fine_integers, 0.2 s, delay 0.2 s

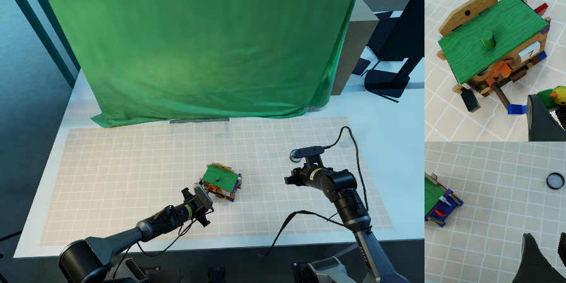R 270 -238 268, 56 11 -82, 20 -98 0, 26. L 241 63 115, 52 -51 -68, -81 -54 -22, 19. Camera -112 33 1027, 56 0 -83, -2 -100 -2
26957,-23785,26761,-29282,-2989,-9159,2625,24137,6325,11517,23404,-13991,11517,1901

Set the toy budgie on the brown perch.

26949,-23779,26750,-29285,-2990,-9142,2624,23649,4107,10698,23670,-9331,10068,0
